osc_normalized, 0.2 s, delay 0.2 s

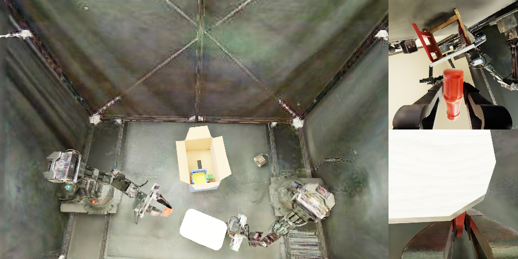R -149 -119 35, 27 77 -58, 94 -35 -3, 4. L -94 125 153, -46 -87 -17, 78 -49 39, 27. Camera -234 23 1239, 44 -1 -90, 2 -100 1

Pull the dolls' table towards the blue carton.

[0.008, -0.003, -0.005, -0.006, -0.001, -0.008, 1.00, 0.041, -0.078, -0.124, 0.060, 0.140, 0.003, 1.00]
